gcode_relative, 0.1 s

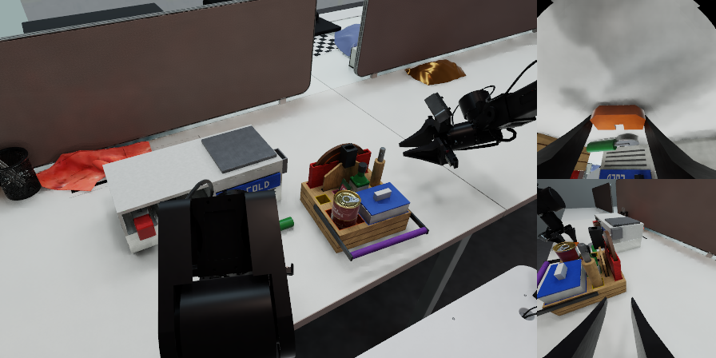R 381 -259 109, 43 85 -29, 89 -45 0, 33. L 282 194 15, 26 -15 -95, 50 87 -1, 69. Camera -113 349 631, 68 -35 -65, -45 -89 0

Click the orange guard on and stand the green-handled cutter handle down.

T1 G91 G1 X-9.1 Y9.5 Z17.0 A-3.1 B0.5 C0.7 S33.6
T2 G91 G1 X-2.6 Y4.5 Z11.6 A-2.3 B-1.0 C-7.2 S28.1
